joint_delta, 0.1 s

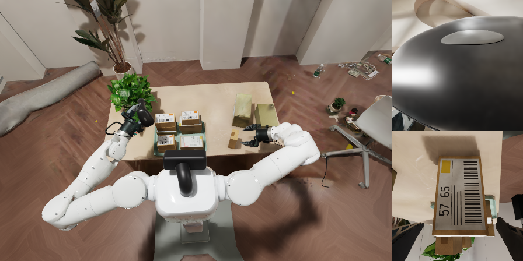R joints 21 -30 -79 -72 -96 39 -56, 396 -313 132, 24 79 -57, -96 29 0, 81. L joints 151 -21 -132 -130 -4 -7 10, 436 248 367, 90 -44 3, -17 -41 -89, 50. Camera -199 -46 1256, 49 1 -87, 0 -100 -2

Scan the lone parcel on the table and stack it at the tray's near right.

R475477511496504501519501 L500500500500500500500454
